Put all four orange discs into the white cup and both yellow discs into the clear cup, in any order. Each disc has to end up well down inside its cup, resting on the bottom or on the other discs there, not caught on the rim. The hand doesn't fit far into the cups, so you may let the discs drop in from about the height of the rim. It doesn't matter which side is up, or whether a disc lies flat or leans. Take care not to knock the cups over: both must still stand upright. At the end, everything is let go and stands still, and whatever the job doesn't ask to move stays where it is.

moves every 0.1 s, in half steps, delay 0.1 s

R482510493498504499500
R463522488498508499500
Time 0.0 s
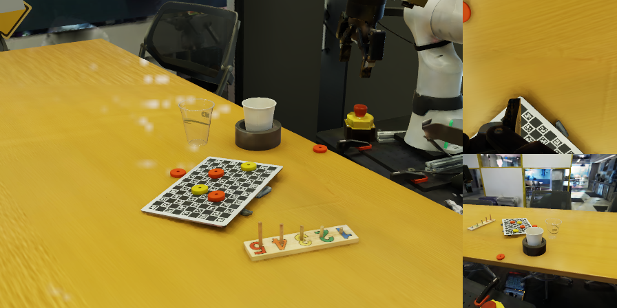C524 R566591557493599510531512406084e657495629

R441534480496512499500
R422544475496516499500
R409548472497516497494
R404548468498516499494
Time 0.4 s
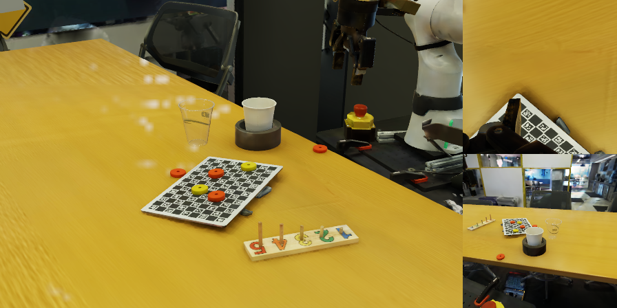C524 R560595556494599508526509404084e651494626

R401548466498516499494
R401548463498516499500
R402548462498516499500
R404548463498516499500
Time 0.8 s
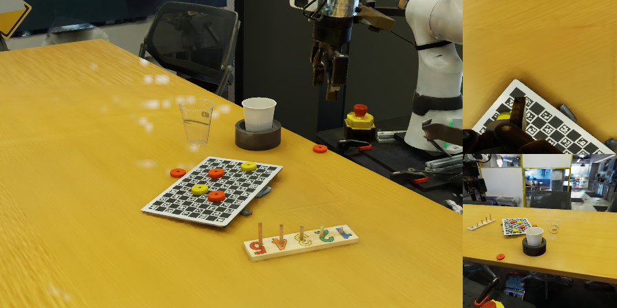C524 R549603552495600507519508402077e638493620

R404548463498516499500
R403548464497516500500
R403548464496516499494
R401550466496518499494
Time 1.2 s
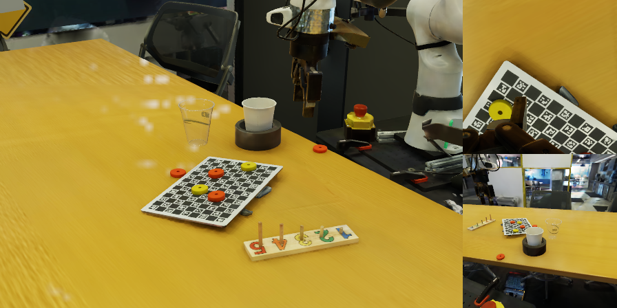C524 R538610548497600506512506401077e624494615

R401550466497518500493
R400550467497516500500
R401552466497516500500
R401552466497516500500
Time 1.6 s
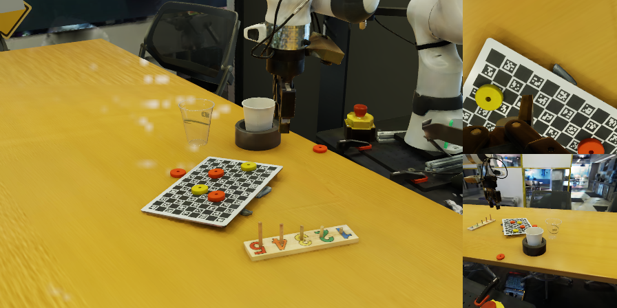C524 R527617545498600505505505400069e610498611

R400554467497516500500
R402556469497516500500
R402556469497516500500
R403558467497516500500
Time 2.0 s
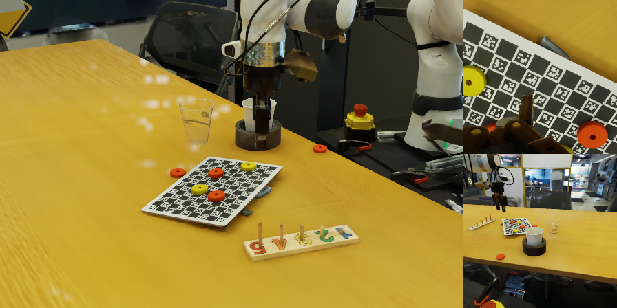C524 R516625541500600503498503400069e598504607

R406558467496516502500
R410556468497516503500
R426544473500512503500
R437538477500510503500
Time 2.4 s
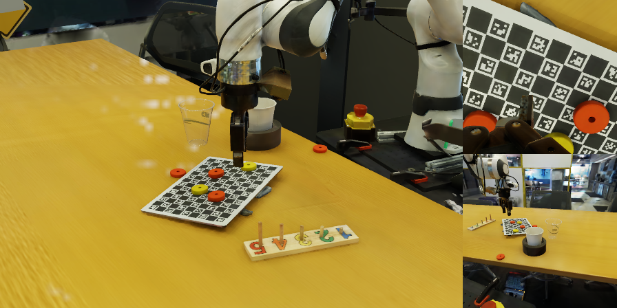C524 R505633538501600501491501400069e588512604

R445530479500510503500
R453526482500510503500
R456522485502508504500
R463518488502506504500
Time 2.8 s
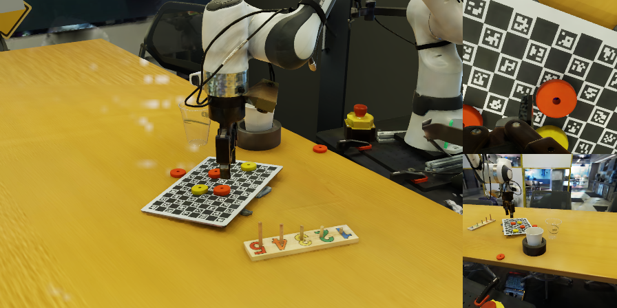C524 R500638536502600499486500401069e582518602

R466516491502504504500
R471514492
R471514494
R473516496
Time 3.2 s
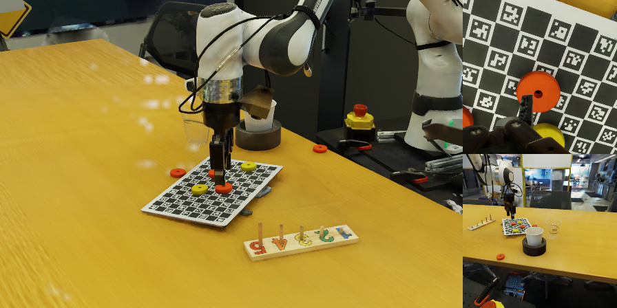C524 R497641535502600499485499401069e580520601

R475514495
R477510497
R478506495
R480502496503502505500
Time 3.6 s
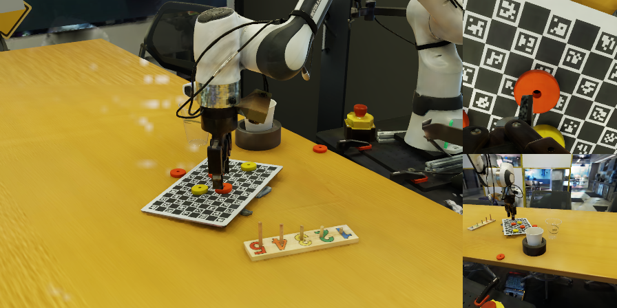C524 R497643534503600499485500401069e579522600

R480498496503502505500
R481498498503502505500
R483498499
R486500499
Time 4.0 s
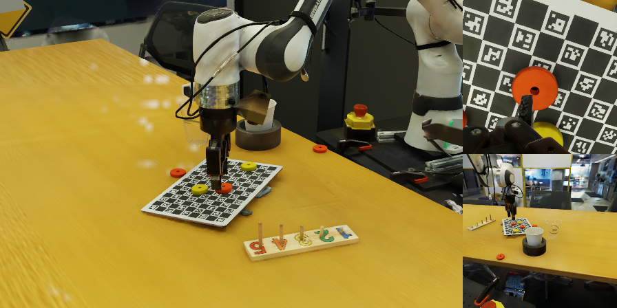C524 R496643534502600500485500401069e579523600

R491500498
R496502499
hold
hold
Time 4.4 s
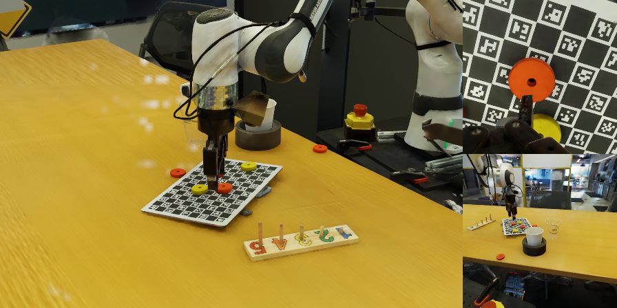C524 R494643534500600501484501401069e578523599

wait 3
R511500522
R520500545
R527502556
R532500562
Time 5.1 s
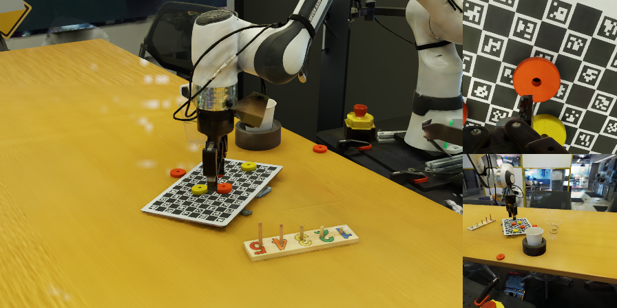C524 R494644535500600501483501401069e578523599

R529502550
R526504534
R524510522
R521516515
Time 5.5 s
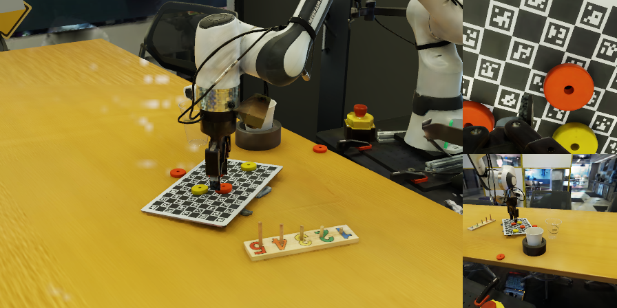C524 R496647541501600501482501402069e579522601

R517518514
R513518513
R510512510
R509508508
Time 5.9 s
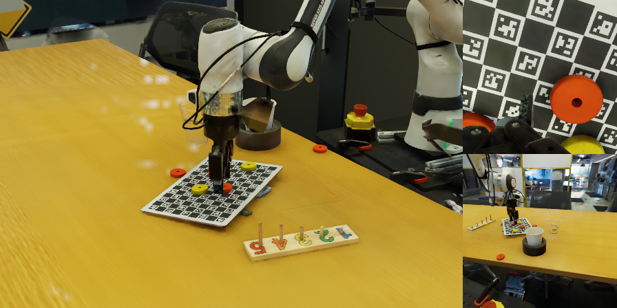C524 R497649542501600501482501402069e579522601

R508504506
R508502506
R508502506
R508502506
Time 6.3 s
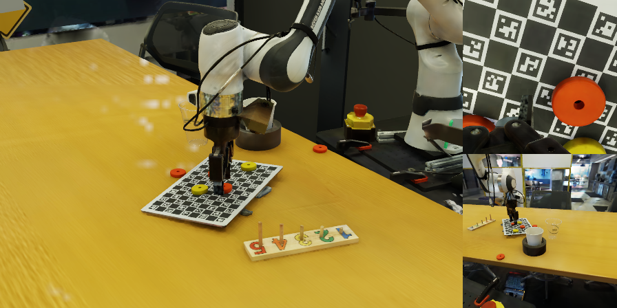C524 R497650542501600501483501402069e579522601

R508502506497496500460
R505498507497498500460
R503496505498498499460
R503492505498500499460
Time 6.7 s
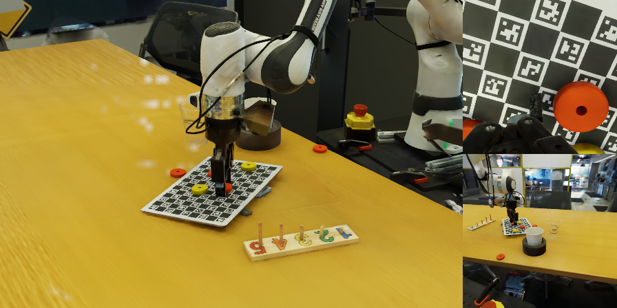C524 R497651542500600501484501401052e579522601

R504490501498500499460
R506494499498500499462
R507496498498500499463
R505496497498500499463
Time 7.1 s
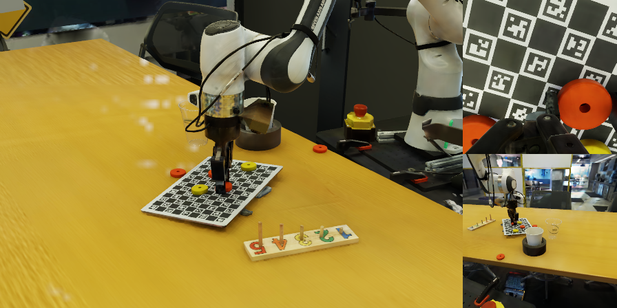C524 R497650543500600501484500401037e579521602

R504498495498500499463
R503498497
hold
hold
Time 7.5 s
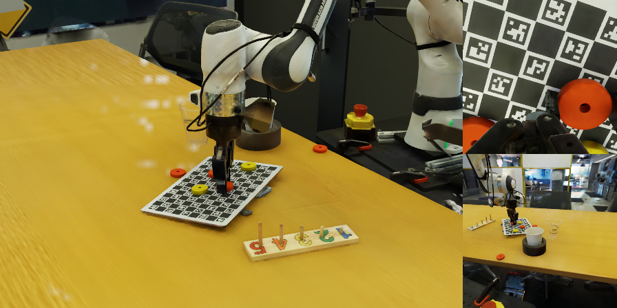C524 R498650543500600500485500401037e579521602

hold
R501478498
R501456498
R506432515
R512416536
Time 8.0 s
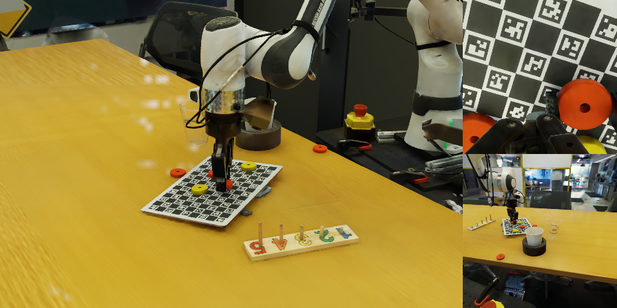C524 R497648542500600499485499401037e580520603

R522420559
R528428577
R533444586
R538454590
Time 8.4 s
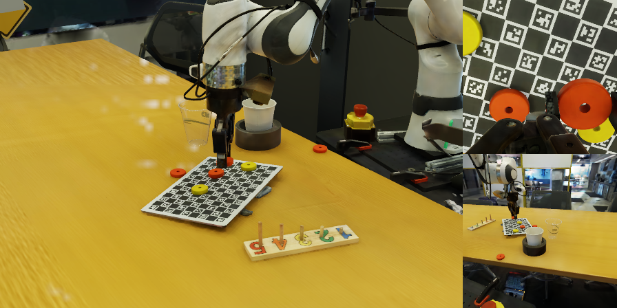C524 R498636549499600499485499401037e586513607

R538460590
R538464590
R536466589
R536466589
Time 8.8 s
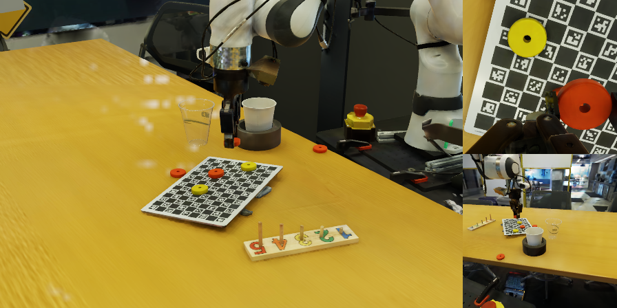C524 R502631562500600500485500401037e593506612

R533468589
R530470589
R529472591
R528474590
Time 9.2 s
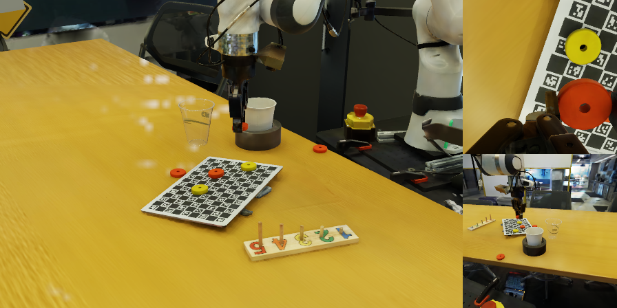C524 R507627576502600500485500401037e601501617

R526476591
R525478590
R522480590
R522482590
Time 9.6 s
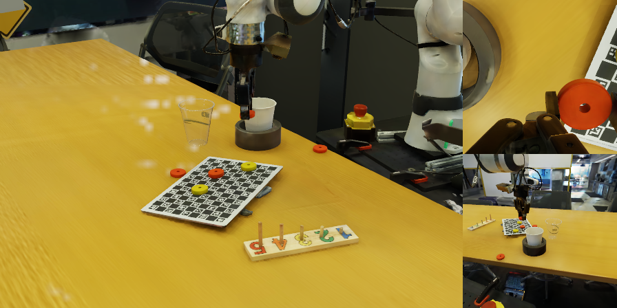C524 R511624590502600500485500401037e608498620

R522484590
R520484589
R520486589
R518490582
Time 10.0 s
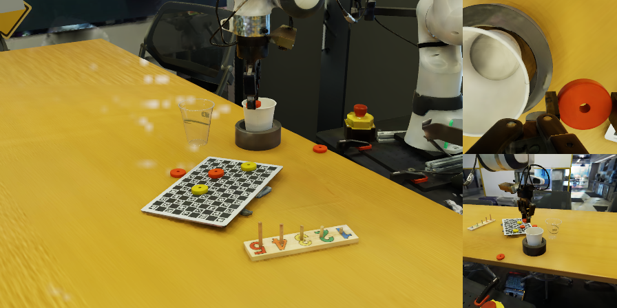C524 R516623603502600500485500401037e614495623

R512492561
R508496550
R504498539
R501498537
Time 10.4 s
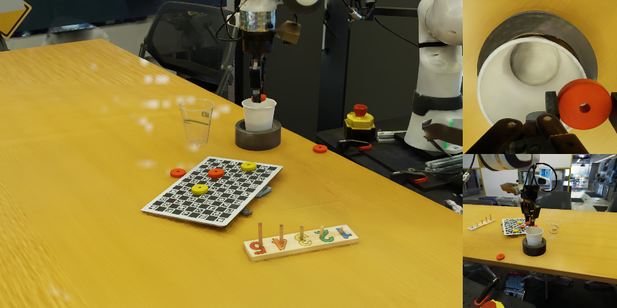C524 R519623614502600500485500401037e618494624

R499498533
R496498527
R492500522
R492504516
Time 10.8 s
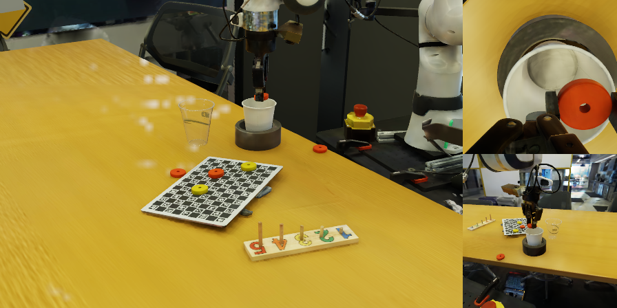C524 R521624618502600500485500401037e620494625

R492506516
R490508515
R490506515
R488504511
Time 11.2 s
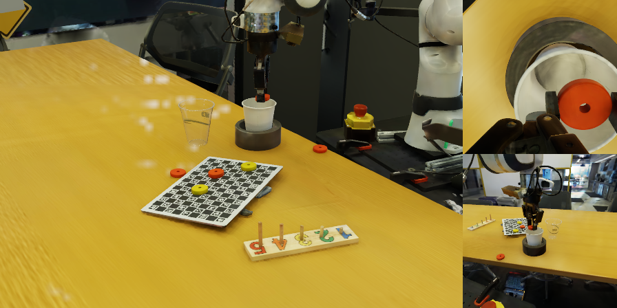C524 R522625620502600500485500401037e620494625

R486500507
R483498505
R482498503
R482496503
R482498503
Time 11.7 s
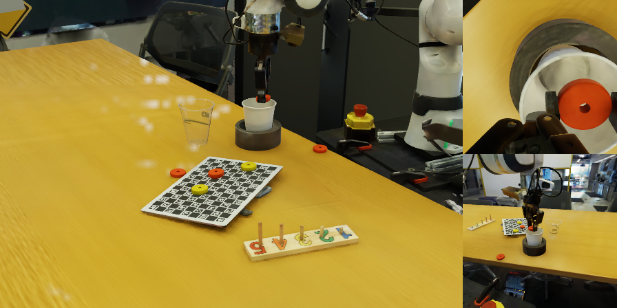C524 R522626621501600500485500401037e620494625

R485498503
R487498500
R491500498
R493500496
